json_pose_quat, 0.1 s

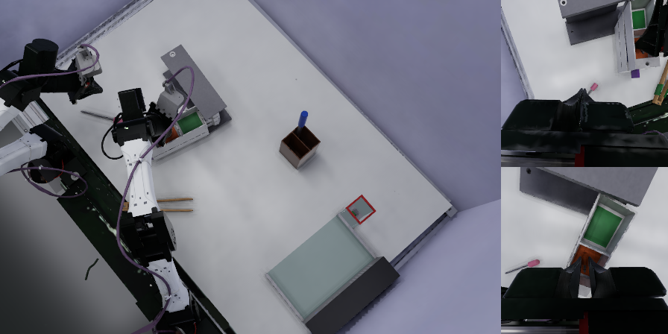R 288 114 103, 54 11 -83, 21 -98 1, 12. L 217 303 172, 71 -26 -65, -34 -94 0, 0. Camera 199 -348 1356, 15 18 -97, 75 -66 0
{"right": {"position": [0.288, 0.114, 0.103], "rotation": [0.025, -0.952, -0.104, -0.287], "gripper": 0.012}, "left": {"position": [0.217, 0.303, 0.172], "rotation": [0.074, 0.895, -0.157, 0.412], "gripper": 0.000}}

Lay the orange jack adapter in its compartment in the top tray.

{"right": {"position": [0.287, 0.114, 0.107], "rotation": [0.035, -0.950, -0.101, -0.294], "gripper": 0.000}, "left": {"rotation": [0.074, 0.894, -0.156, 0.412]}}
